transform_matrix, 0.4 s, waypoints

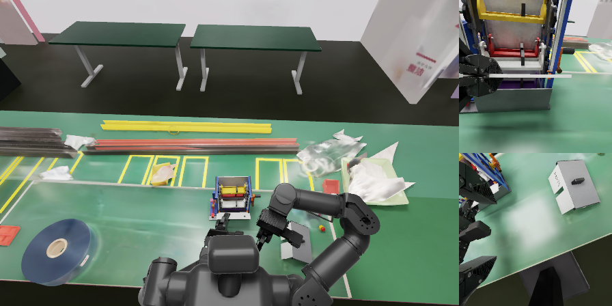R 213 -126 347, 5 8 -100, -91 42 -1, 88. L 415 22 145, 80 -22 -56, -58 -3 -82, 5. Camera -105 0 1324, 64 2 -77, 4 -100 1
right matrix: -0.418 -0.907 0.048 0.213 -0.903 0.421 0.083 -0.126 -0.096 -0.009 -0.995 0.347; gripper: 0.088
left matrix: -0.158 -0.577 0.801 0.415 -0.976 -0.033 -0.217 0.022 0.151 -0.816 -0.557 0.145; gripper: 0.005

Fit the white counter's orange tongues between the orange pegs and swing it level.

right matrix: -0.416 -0.908 0.050 0.213 -0.904 0.419 0.083 -0.125 -0.096 -0.011 -0.995 0.347; gripper: 0.087
left matrix: -0.159 -0.573 0.804 0.425 -0.976 -0.034 -0.217 0.023 0.151 -0.819 -0.554 0.140; gripper: 0.000
